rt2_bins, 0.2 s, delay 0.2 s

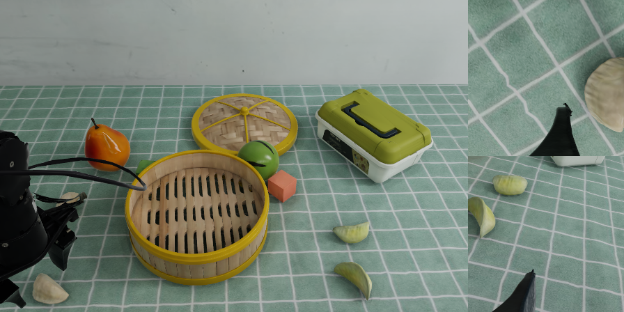R 177 -291 110, 88 4 -47, 14 -97 18, 100. L 289 272 47, 3 9 -100, 83 -55 -3, 56. Camera 11 27 510, 74 -2 -67, -2 -100 1

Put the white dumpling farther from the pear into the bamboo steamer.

0 148 145 123 121 163 152 73 129 128 123 127 127 128 224
